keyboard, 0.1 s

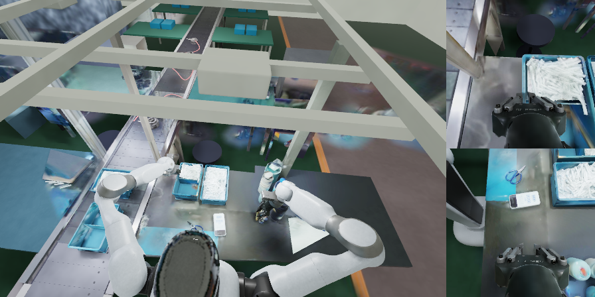R 233 1087 443, -30 95 3, 8 -1 100, 26. L -296 1195 782, 6 91 41, 100 -4 -6, 14. Camera 1298, 2 76 65, 100 -3 0

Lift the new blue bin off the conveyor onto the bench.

L> a9 r14 s9 k1 z10
